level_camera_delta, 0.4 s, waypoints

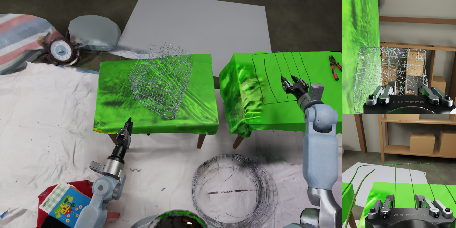R 513 1003 645, -6 48 88, 100 -1 7, 42. L -175 1035 442, 24 10 96, -4 -99 12, 36. Camera 1231, 0 91 42, 100 0 0

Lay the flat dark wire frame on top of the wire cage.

R346420510500458496458 L500500500500500500501
